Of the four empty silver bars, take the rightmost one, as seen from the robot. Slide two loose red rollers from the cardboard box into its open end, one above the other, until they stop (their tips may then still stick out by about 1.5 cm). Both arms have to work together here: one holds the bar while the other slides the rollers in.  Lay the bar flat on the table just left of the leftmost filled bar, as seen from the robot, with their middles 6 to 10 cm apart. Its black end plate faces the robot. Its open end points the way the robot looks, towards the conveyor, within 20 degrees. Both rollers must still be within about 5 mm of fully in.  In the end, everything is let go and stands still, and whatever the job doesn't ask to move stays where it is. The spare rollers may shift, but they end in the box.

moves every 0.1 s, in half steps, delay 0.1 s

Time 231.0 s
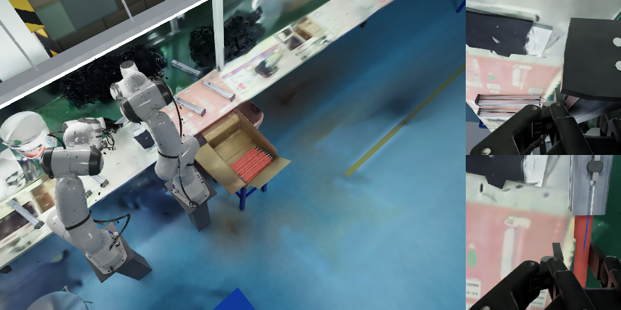C563 R372890535499600498423501564034e417760447 L342888501545570555422500563031e352771382

R527530565495496504500
R525530564
R523528563
R514522548
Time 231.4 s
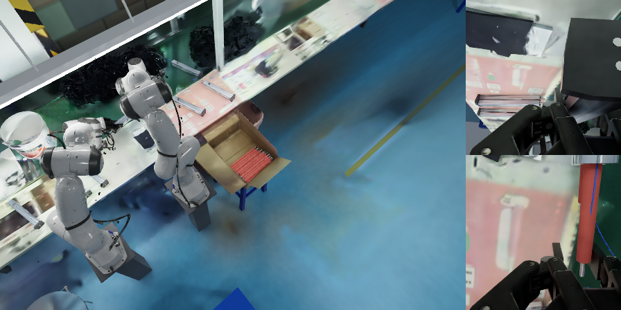C563 R378893543498600497423500564034e416763452 L342888501545570555422500563031e352771382

R509520542496498502500
R505518537495498504500
R504516534495498504500
R505514532495498504500
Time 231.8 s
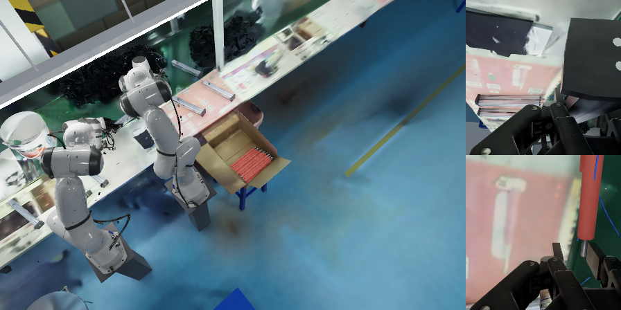C563 R382895548497600497423500564034e415765455 L342888501545570555422500563031e352771382

R504514527493498503500
R501512524493496503500
R500512522493496503500
R499512521493498503500
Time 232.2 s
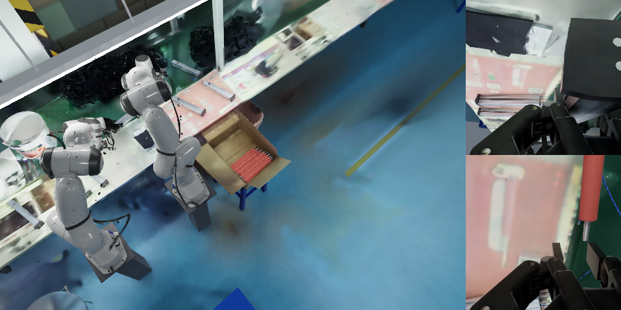C563 R384897551497600497423499564034e414766458 L342888501545570556422500563031e352771382

R496512517493498503500
R492510512493498503500
R490506508493498503500
R488504504493498503500
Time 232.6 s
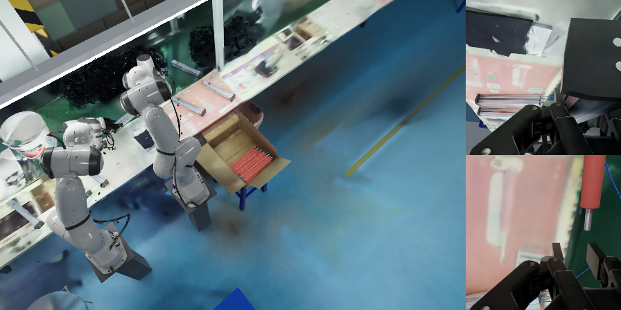C563 R385898553497600497423500564034e414768459 L342888501545570556422500563031e352771382

R488504504493496503500
R490504505496498502466
R494504506496498502466
R496504502497500501469
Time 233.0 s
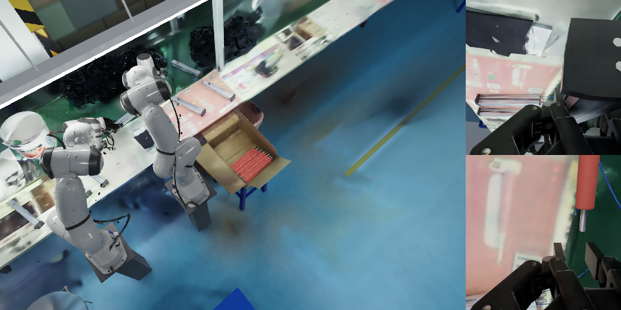C563 R384898553496600495423500563026e413768460 L342888501545570556422500563031e352771382

R500502500500500500479
R501500498500500500489
hold
hold
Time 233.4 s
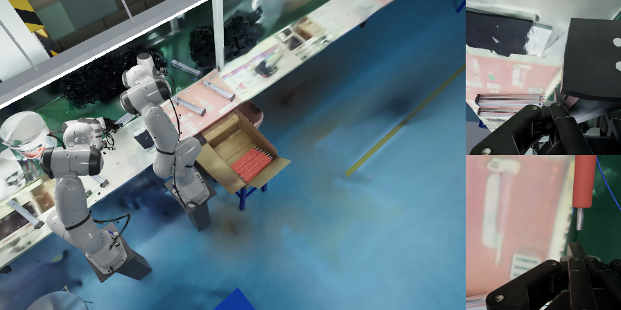C563 R384898554496600494422500563000e413769461 L342888501545570556422500563031e352771382

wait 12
R489496483
R480494468
R469492456
R462492452
R461492451
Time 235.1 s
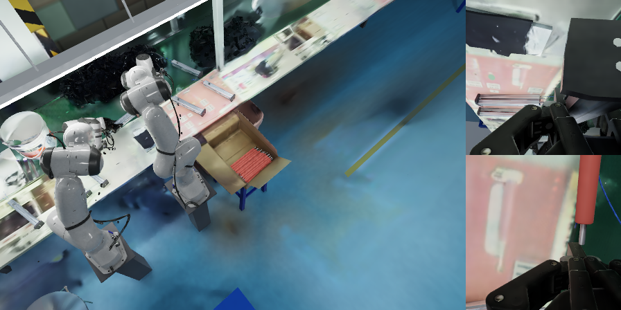C563 R382898550495600493422500562000e413768459 L342888501545570556422500563031e352770382

R461492451
R462494452504504498500
R463494450505504496500
R465494451505502496500
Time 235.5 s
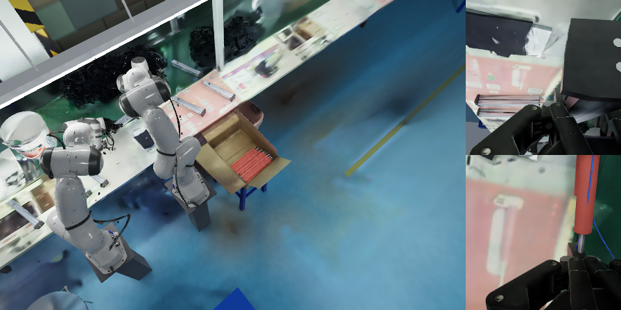C563 R376897543494600492422500562000e414765455 L342888501545570556422500563032e352770382

R466494454505502496500
R475496465505502496500
R479496470505504496500
R481498474505504496500
